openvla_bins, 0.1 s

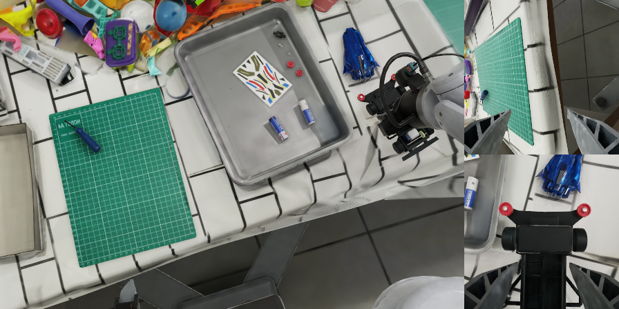R 292 -75 1071, -14 1 99, 85 -52 12, 52. L -175 245 1033, -9 -56 82, 8 82 57, 58. Camera 1105, 0 -23 -97

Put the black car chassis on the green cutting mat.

115 132 127 128 127 128 34 128 128 128 128 128 128 189
